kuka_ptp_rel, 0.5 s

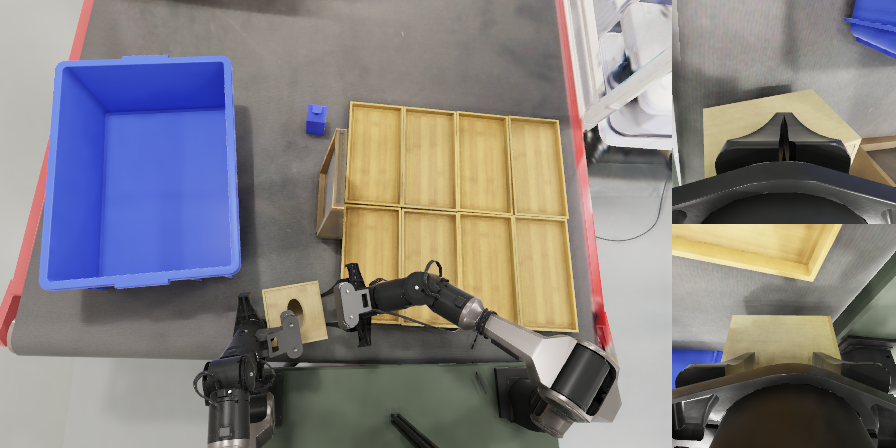R joints 52 114 -73 65 38 -96, 192 147 96, -13 68 -72, -98 -19 0, 52. L joints 6 50 -24 -10 51 92, 165 289 102, 38 -9 -92, 92 17 36, 0. Camera 149 205 952, 25 -8 -96, 0 -100 8

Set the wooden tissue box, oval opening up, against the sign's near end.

R: PTP_REL {A1 -6.31, A2 0.38, A3 -2.88, A4 -3.13, A5 0.28, A6 4.11}
R: GRIP(52.4)
L: PTP_REL {A1 -5.24, A2 20.33, A3 -16.20, A4 -1.34, A5 0.99, A6 2.40}
